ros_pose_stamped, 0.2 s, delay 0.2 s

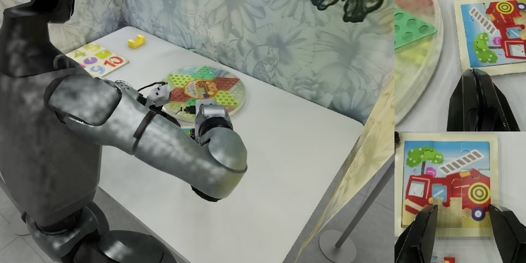R 266 -130 24, 42 37 -83, 65 -76 -1, 45. L 274 -22 13, 46 -69 -57, -84 -55 -1, 0. Camera -156 -451 579, 55 46 -70, 64 -77 0
right_pose: {position: {x: 0.2659, y: -0.1297, z: 0.0245}, orientation: {x: -0.898, y: -0.328, z: -0.273, w: 0.106}}
right_gripper: {position: 0.0452}
left_pose: {position: {x: 0.2740, y: -0.0218, z: 0.0135}, orientation: {x: 0.777, y: -0.422, z: 0.412, w: 0.219}}
left_gripper: {position: 0.0000}

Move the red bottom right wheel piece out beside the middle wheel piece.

right_pose: {position: {x: 0.2669, y: -0.1439, z: 0.0207}, orientation: {x: -0.900, y: -0.326, z: -0.272, w: 0.101}}
right_gripper: {position: 0.0442}
left_pose: {position: {x: 0.2709, y: -0.0183, z: 0.0068}, orientation: {x: 0.787, y: -0.419, z: 0.396, w: 0.220}}
